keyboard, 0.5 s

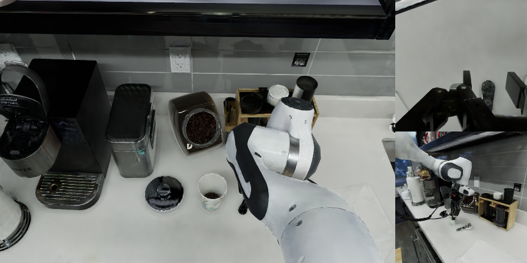R 157 828 377, -15 96 -23, -92 -4 39, 43. Camera 972, 0 79 61, 100 0 0

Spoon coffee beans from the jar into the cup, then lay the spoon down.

> a5 f49 w30 k1 e1 l1
